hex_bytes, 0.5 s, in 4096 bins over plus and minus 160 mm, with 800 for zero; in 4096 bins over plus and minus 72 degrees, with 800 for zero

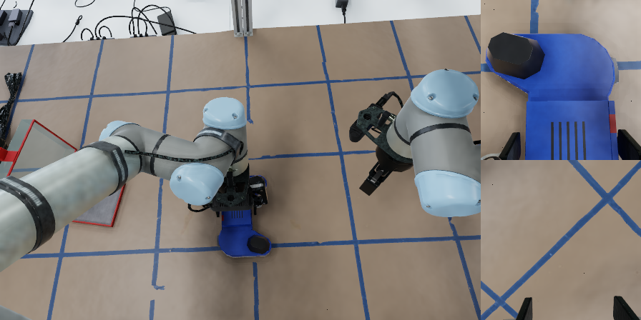R 262 701 272, 0 100 0, 68 0 73, 74. L -54 790 217, 1 94 -33, -100 0 -4, 87. Camera 823, -5 91 42, 100 6 0

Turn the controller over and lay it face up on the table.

80080080080080080027D8058068027F88007FC75E
